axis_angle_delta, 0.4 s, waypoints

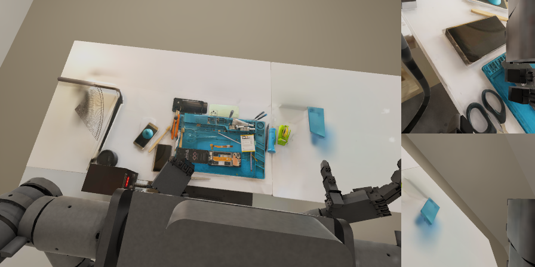R 250 -449 307, 93 1 -37, -2 100 -2, 162, tips -100 4 163, -213 -171 120, -193 -197 119, -52 -80 42, -35 -102 40. L 158 169 30, 7 26 -96, 96 23 13, 76, tips -107 43 150, -142 125 146, -117 143 148, -47 84 40, -29 104 40. Camera 87 50 1035, 29 4 -96, 14 -99 0

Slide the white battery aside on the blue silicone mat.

right position: 0.0 0.0 0.0; thumb: 0.0 0.0 0.0; index: 0.0 0.0 0.0; middle: 0.1 0.1 0.1; ring: 0.0 0.0 -0.1; little: 0.0 0.0 0.0
left position: 0.0 0.2 2.9; rotation: 0.43 0.40 -0.81 0.3; gripper: 7.5; index: 0.0 0.0 0.0; ring: 0.0 0.0 -0.1; little: 0.0 0.0 -0.1
